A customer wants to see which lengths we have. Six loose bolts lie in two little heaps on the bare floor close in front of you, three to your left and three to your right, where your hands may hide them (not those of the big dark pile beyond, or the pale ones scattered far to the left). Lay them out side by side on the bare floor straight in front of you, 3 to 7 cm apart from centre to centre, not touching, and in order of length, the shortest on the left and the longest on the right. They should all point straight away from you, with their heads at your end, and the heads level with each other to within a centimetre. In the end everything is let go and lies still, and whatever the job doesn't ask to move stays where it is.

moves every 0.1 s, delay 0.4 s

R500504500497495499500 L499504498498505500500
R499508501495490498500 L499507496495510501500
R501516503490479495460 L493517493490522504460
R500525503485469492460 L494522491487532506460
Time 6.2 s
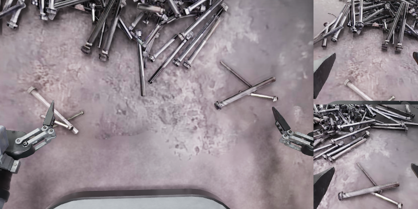C595 R580620251478559577596499529102e609525119 L443621252509559581599502488102e419544108

R504529506484463487460 L485527491486538511460
R504532505484461485472 L488529489485541512473
R505532506486460482484 L486531489487541515484
R505532508489460480493 L487532489489541517493
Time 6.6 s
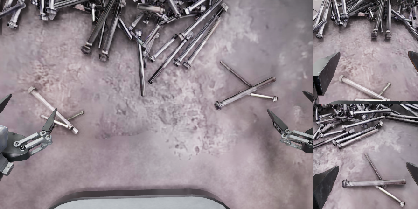C595 R578625251463569563586500551083e618522130 L444626248527567569593500463082e405542115

R501530512493460479500 L489532488492542518500
R498529515496461480500 L490531490494542519500
R495529512499461480500 L492531489497541519500
R496530510501461480500 L494529491500540518500
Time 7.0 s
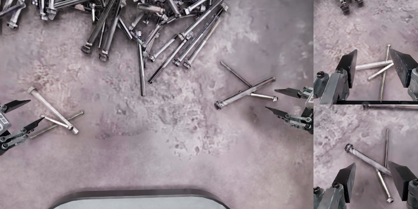C595 R579639250459589520542500591046e631522162 L440638242543585530555501417046e376537143

R495527505502469484500 L497526491501531513500
R496525503503478489500 L500523494501522509500
R499518500501488494500 L498516496501511505500
R498511499500496498500 L502509498500504501500
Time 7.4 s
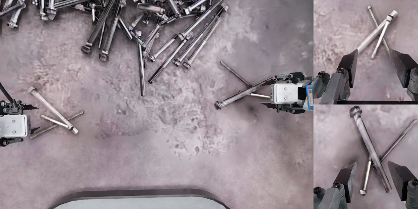C595 R580652253485599499484499599046e625537180 L434651236525597500496501400045e371539168

R501504501 L498504501
hold
hold
hold
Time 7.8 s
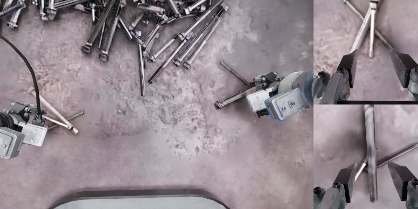C595 R578661254500600500457500590046e621543186 L434659233513599496469500405045e374544175

hold
R496504498500500500478 L501505499500500500474
R493509496500500500478 L501511498500501500474
R492517495500500500484 L501522498500501500483
R494523495499500500495 L499529499500500500495
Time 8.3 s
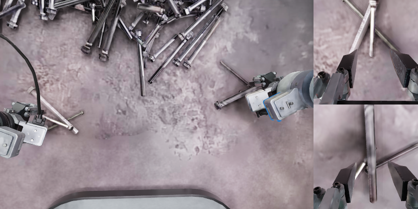C595 R578661254500600500457500590046e620544186 L434660234513599496468500405045e374544175

R498521496 L499525498
R501516498 L497518499
R502509499 L499510501
R500505499 L499505501
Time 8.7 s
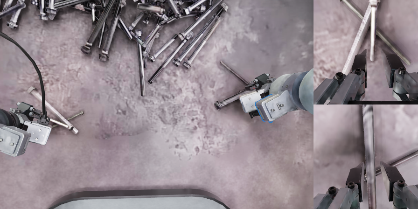C595 R575667253500600500457500590024e618547187 L435667233514599496467501406020e376547175

R500502500 L500502501
hold
R500501500500500500477 L501501501500500500480
R500501500500500500477 L500501501500500500480
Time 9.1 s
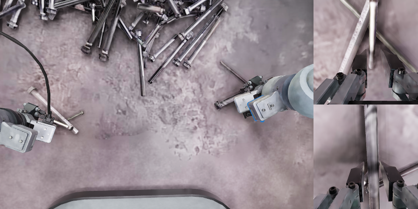C595 R575672253500600500457500590023e616549187 L434672233513599496468500405019e379550175

R502501498500500500486 L500500500500500500490
R502501498500500500486 L500500500500500500493
R501494498500500500485 L500493500500500500493
R502488498 L500487500500500500493
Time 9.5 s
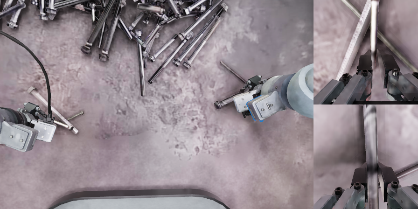C595 R575672253500600500457500590015e615550187 L434673233513599496468500405009e379550176

R501473500 L500473500
R499462503 L500462499
R498467504 L501467501
R497477503 L503478501
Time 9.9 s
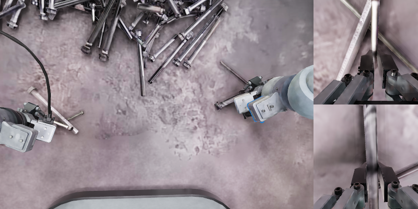C595 R575671252500600500457500590015e616549187 L434671233513599495467500406008e378549176

R498489501 L502490498
R499495501 L500496499
R500498501
R500498501
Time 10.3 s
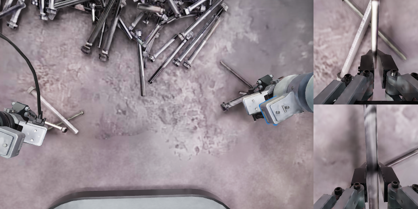C595 R576659252500600500457500590015e620544185 L434659233513599496467500405008e374544175

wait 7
R493500497500495500490 L506500498501506501493
R485500493500490500490 L511500496501511502493
R465500484499479501490 L529500491502524503493
R449500477498470502490 L539499489504536505493
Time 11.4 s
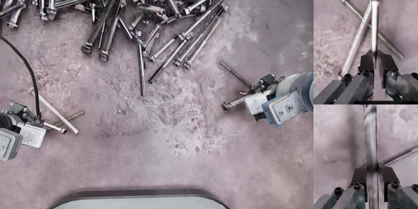C595 R575658253499600500457500590015e621543185 L434658233513599496468500405008e373543175

R435500471497463504490 L551498484505543504493
R433500470498460503490 L552499484506545504493
R432500469498460502490 L552500482507545503493
R432500468497460502490 L551500483507545501493
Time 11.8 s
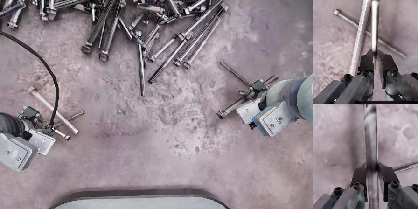C595 R564658247500600499433501575015e619545187 L442658230505600496439499421008e377547179

R443509474497467502490 L539509485505535501493e517512518
R454518479498473501490e474517523 L529518489504525500493e516510515
R476529487498484500490e480512518 L513529494502514501493
R489535494499493500490 L504536497500505501493
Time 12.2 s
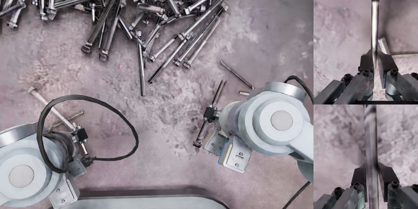C595 R542658235499600495405501532015e613551192 L459658226499600504405500468008e384554185

R501530499 L499529501
R501520497 L497520500
R500511497 L499511500
R500506498 L500506499
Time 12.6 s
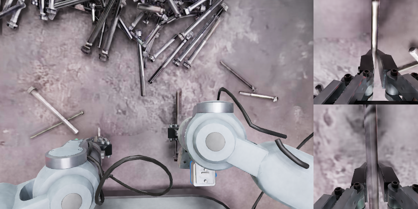C595 R525666228499600492400499500015e603558198 L470666223501600509400501498008e390559190

R498503498 L501503499
R498502498 L501501499
R498501498
R499501498e500499504
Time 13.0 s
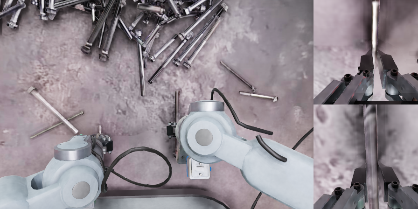C595 R526673228500600492400500500015e600560199 L469673223500600509400500498008e392560190

hold
hold
hold
hold
hold
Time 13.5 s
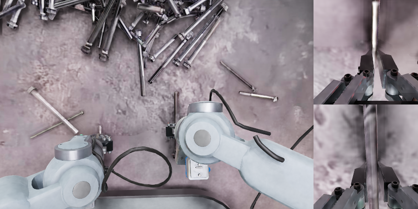C595 R526673227500600492400500499015e600560199 L469673223500600509400500498008e392561190

R500500500500500500514 L501501501
R500500500500500500513 L501501502
R500498500500500500511 L500500502
R500496500 L500499502
R500483500 L500499503501500500515
R500471501 L500499502501500500515
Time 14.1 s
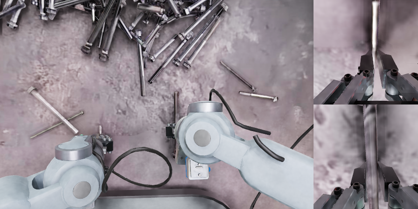C595 R526673227500600492400500499024e600560200 L469674223500600509400500499008e392561190

R505464505500505501500 L500497502500500500512
R512462507500511501500 L500496501
R532474514500524500518 L500483502
R545487518500535500518e531474484 L500470502
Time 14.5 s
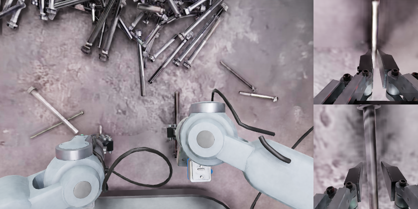C595 R526669227501600491400500500027e602559199 L469674223500600509400500499014e392561190

R561496520499542499512e532471479 L499462505501505501500
R564499522499545500500 L497460506500511502500
R568501523499547500500 L491473510501524506523
R569502521499547500500 L485486514502536510523
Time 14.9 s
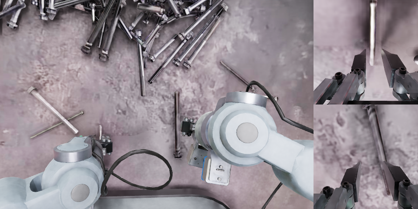C595 R535657231497600491403499526037e611552196 L469669222499600509400499499021e391560191

R569505521499546500500 L478495514504542512516
R569508521499546500500 L476497517506545512505
R563512518500542500500 L475499513505545509500e489460547
R557514515500536499500 L477499513504545506500e493442568
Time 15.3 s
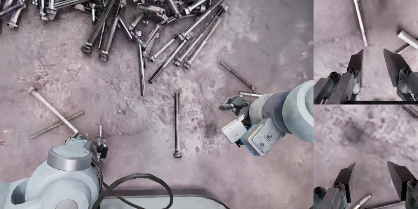C595 R563656242489599494448500586044e623540187 L465657225493599510406490533040e387553197

R537511507499523499500 L470498517502547505500
R521507504499512500500e496507493 L470499515499547503500
R506504501500505501500e496506495 L467499515495545504500
R502502499 L468500515492545504500e526430556
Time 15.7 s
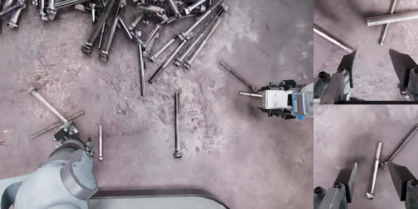C595 R586660251486599501507500600044e626536180 L457656231493597524448476582044e384540212

R500501498 L469503522491545506500e548437561
L465508523490546509500
L471510521493537509500
L476509518496528508500e558484530
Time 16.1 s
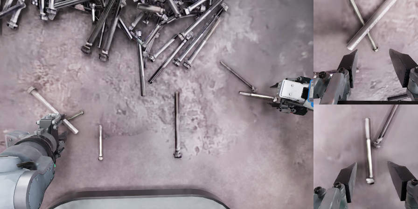C595 R592661252486599503517500598044e625537178 L449657234508598516514483598044e387516234

L487506508498515504500e547490521
L492502508500506502500
L495501502
L500500502e507498503
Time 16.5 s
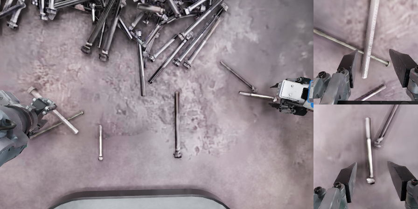C595 R592661252486599503518500598044e625537178 L439660239503600501561498579044e404502250

L501499502e507498502
L501499502
hold
hold
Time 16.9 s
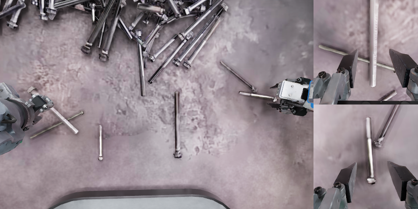C595 R592661252486599503518500598044e625537178 L437662241500600499569500573044e414499256

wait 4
R500506500500500500486 L500505500500500500489
R501511499500500500486 L500510500500500500489
R502521499499501500490 L500519499500500500492e516517503
R503528499 L501526499e519523502
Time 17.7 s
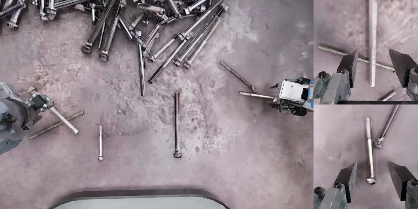C595 R592661252486599503518500598044e625538178 L437661241500600499569500573044e416499256

R502525499 L498523498
R503518499 L497518498
R503510501 L499511499
R502505500 L500506499
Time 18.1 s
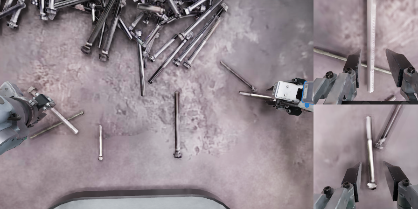C595 R591669252485599503518500598031e623541179 L438668242501600500569499573034e419504257

R502503500 L501503499
R501502500 L501502498
R501501500500500499469 L501501498499500500466
R501501500500500499469 L501501498499500500466e506501501
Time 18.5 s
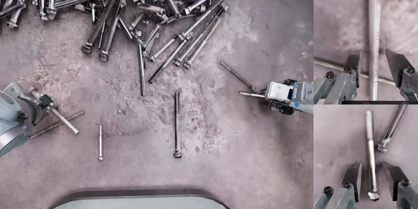C595 R592673252486599502518500598031e621544180 L436673242500600500569500573034e421509257

R500501500500499500481 L501501499500500500478
R500501500500499500491 L500501499500500500487
R500493500500500500491 L501494499500500500487
R500486500500500500491 L501487499500500500487
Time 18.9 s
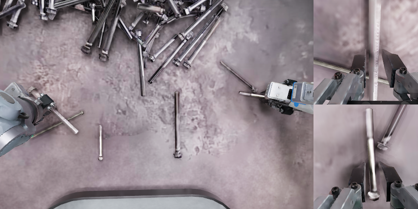C595 R592674252486599502518500598015e620545180 L437673242500600499569500573018e422509257

R501471500 L500472500
R501460500 L498461500
R500466502 L499467499
R498477502 L499478498
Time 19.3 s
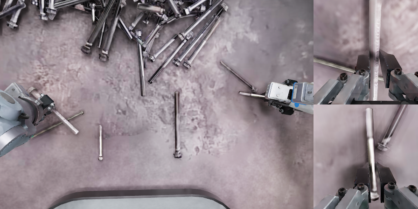C595 R592672252486599502518500598010e621543179 L437671241500600499569500573014e423507257

R498490499 L499490497
R500496500 L499496499
hold
hold
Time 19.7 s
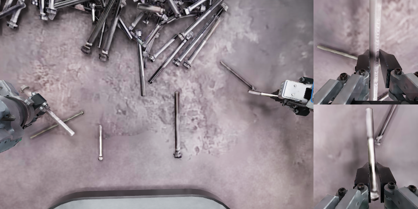C595 R592659252486599503518500598010e626536178 L437659242500600500569500573014e421497258

hold
hold
hold
hold
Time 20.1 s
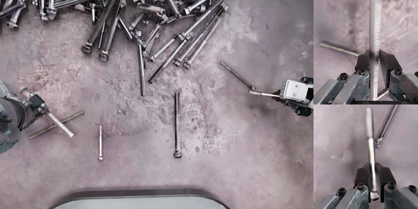C595 R592658252486599502518500598010e627535177 L437658241500600499569500573014e420495258

hold
L506500499500495500490
L513500497500489500490
L531501492500476500490
L545501487500464500490
L559501484500458499490
L562500484500456499490
L564500484500455498490
L564501484500454498490e502547489
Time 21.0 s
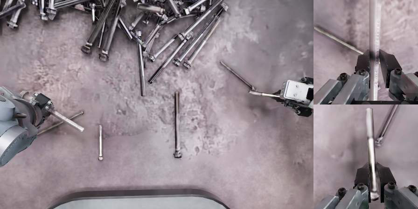C595 R592658252486599502518500598010e627535177 L443657241498600500546501589014e417498256

L563501484499454499490e517543493
L563501487500454500490
L563501487500453499490
L561501486499453499490
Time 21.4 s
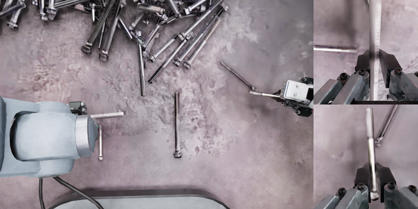C595 R592658252486599502518500598010e627535177 L468657235497600499473500596014e411517250

L560502486499455500490
L559502487499455500490
L548511488498463499490e524541475
L536520490498471499490e520537473
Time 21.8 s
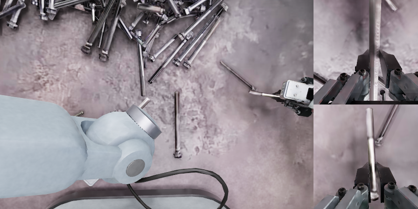C595 R592658252486599502518500598010e627535177 L492657231498600497417500556014e420535246

L517531493499483501490
L508536495499493500490
L500530499
L497521498
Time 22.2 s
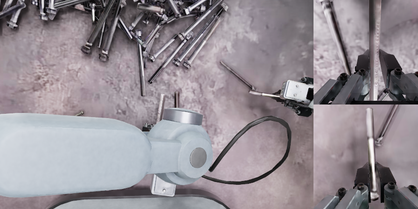C595 R592658252486599502518500598010e627535177 L512661228501600496400501505014e429549239

L501510498e502511489
L501505497e500510489
L500502496
L499501498
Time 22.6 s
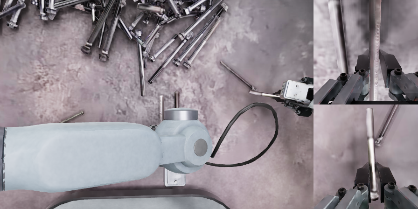C595 R592658252486599502518500598010e627535177 L514672227501600495400501498014e433556233

hold
hold
hold
L500501497
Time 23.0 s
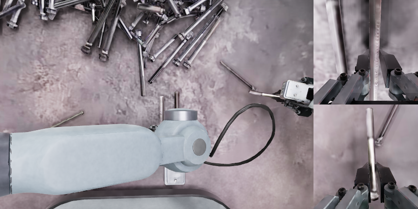C595 R592658252486599502518500598010e627535177 L514673226501600495400501499014e434558231

L500500495
L500500495
L501500496
L500500498500500501514
L500500499500500501513e498506493
R492500498500503501491 L501498499500500500511e497506492
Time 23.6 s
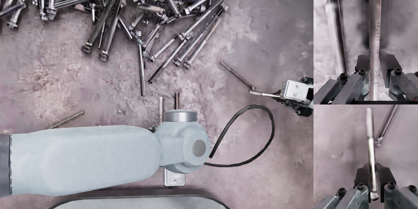C595 R592658252486599502518500598010e627535177 L514673225501600495400501499014e433558230

R484500495501506502491 L500497497
R463501489502512505491 L500484499
R446502484502517507491 L501471499
R432501480502519509491 L496463502500494499500
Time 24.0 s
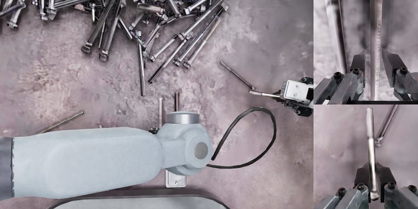C595 R592658252486599502519500598010e627535177 L514673225500600495400500499024e433559229

R429500479503521509491 L489461503499489499500
R428500478504522508491 L470474504497476499519
R428499477504522507491 L459485506496465498519
R427499477503523505491 L445496505495458498513
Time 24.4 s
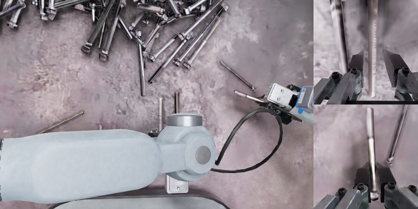C595 R577658248481598509539499592010e625538171 L513665224500600495400500497026e429558229

R430500476502523501491e500508533 L445498504495455497500
R420501469498525500491e478532524 L442499504496453496500e434489449
R413501466496526499491e455551510 L443498505497453496500
R411499469494526498491e435562501 L442499504497454495500
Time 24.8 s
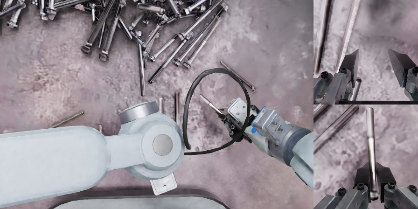C595 R548657241476594524569499573010e618547163 L496657227505599491413500451044e408554221

R412498470492525498491e417563490 L442500505498454495500
R445498482495514500491e448536496 L463501501498473498500e477490457
R453501484494514500491 L465504502499474498500e483491457
R479504493496511497491e469516505 L481503502500480497500e489493471
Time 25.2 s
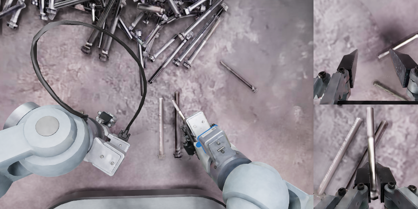C595 R525658232486595528587499549010e610555168 L475656229516598493457501410045e386550203

R479500493498503502491e493505514 L481505498500493501500e494494488
R506502502e510497518 L502500498e500500498
Re507498515 Le500500499
Re506498515 Le500500500
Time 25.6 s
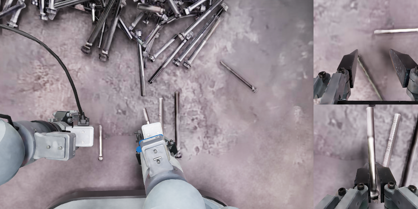C595 R499657223492597521597502524010e588571167 L457658230522598502504501400045e376545184

Re506498515 Le500500500
R472500493496510499491 L476504502499480498500
R472501493496510499491e469513508 L476504502499480498500e491491476
R480500493498503502491e491504514 L480505498499493502500e496495489
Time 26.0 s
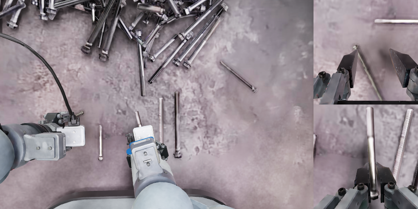C595 R500658223494597522597500525010e585573172 L457658230523597502504501400045e374544180

R506503502
R502501500
L501500498
L501500498
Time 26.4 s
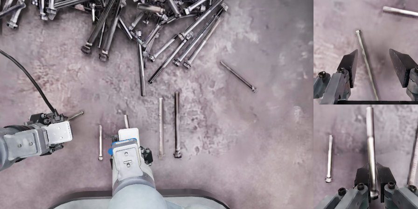C595 R493657221496598519599501516010e580575175 L451659230524597505521500402045e372542176

hold
hold
hold
hold
